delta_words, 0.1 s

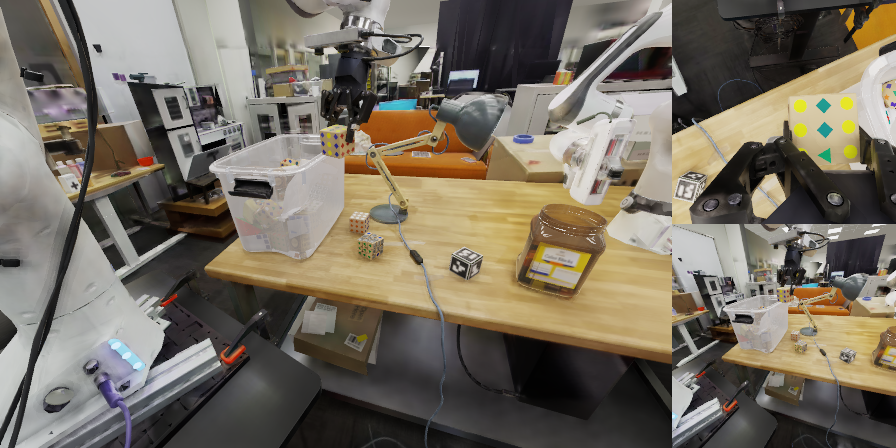R 0 116 609, -27 93 -26, -74 -3 67, 56. Camera 476, -3 49 87, 100 6 0

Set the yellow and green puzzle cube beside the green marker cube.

R right 33 down 17 near 24 tipnear 2 close 40
